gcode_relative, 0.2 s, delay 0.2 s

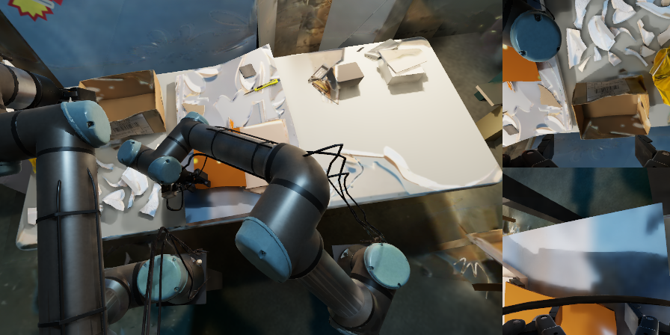R 310 235 86, -5 -49 -87, -6 87 -49, 71. L 408 473 478, 49 -1 -87, 0 100 -1, 88. Camera -32 53 1023, 40 -1 -92, -5 -100 -2

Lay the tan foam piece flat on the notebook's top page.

T1 G91 G1 X48.3 Y0.4 Z12.0 A4.5 B0.3 C2.1 S87.6
